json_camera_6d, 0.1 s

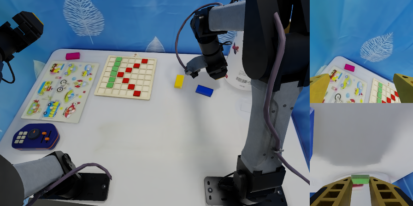R 231 -115 685, 43 41 80, -12 -86 50, 23. L -366 -198 507, -4 -64 77, 88 -39 -28, 94. Camera 555, -4 -55 -84
{"right": {"position": [0.231, -0.115, 0.685], "rotation": [-0.896, 0.310, 0.319, -0.117, -0.856, 0.503], "gripper": 0.023}, "left": {"position": [-0.366, -0.198, 0.507], "rotation": [-0.473, -0.665, -0.578, 0.880, -0.387, -0.276], "gripper": 0.094}}

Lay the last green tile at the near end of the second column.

{"right": {"position": [0.189, -0.123, 0.669], "rotation": [-0.888, 0.379, 0.262, -0.228, -0.856, 0.465], "gripper": 0.017}, "left": {"position": [-0.366, -0.197, 0.507], "rotation": [-0.472, -0.665, -0.579, 0.881, -0.385, -0.275], "gripper": 0.094}}
